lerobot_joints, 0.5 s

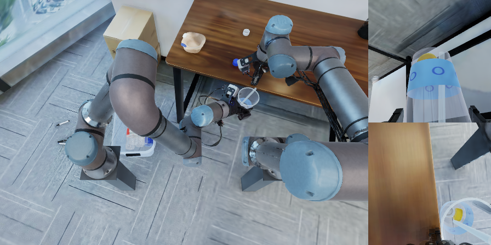R joints 89 -113 128 -104 -90 -66, 313 -283 18, -1 0 -100, -91 42 1, 0. L joints 0 -54 118 -211 -60 -11, 261 -260 -60, 49 -73 -47, 85 51 10, 82. Camera -265 17 834, 42 1 -91, 0 -100 -1
{"right_j1.pos": 88.7, "right_j2.pos": -113.0, "right_j3.pos": 128.0, "right_j4.pos": -104.2, "right_j5.pos": -90.3, "right_j6.pos": -66.0, "right_grip.pos": 0, "left_j1.pos": -0.4, "left_j2.pos": -53.6, "left_j3.pos": 118.4, "left_j4.pos": -211.2, "left_j5.pos": -60.0, "left_j6.pos": -11.4, "left_grip.pos": 93}

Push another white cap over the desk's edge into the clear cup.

{"right_j1.pos": 87.1, "right_j2.pos": -111.2, "right_j3.pos": 122.5, "right_j4.pos": -100.6, "right_j5.pos": -90.3, "right_j6.pos": -67.5, "right_grip.pos": 0, "left_j1.pos": -0.4, "left_j2.pos": -53.6, "left_j3.pos": 118.4, "left_j4.pos": -211.2, "left_j5.pos": -60.0, "left_j6.pos": -11.4, "left_grip.pos": 93}
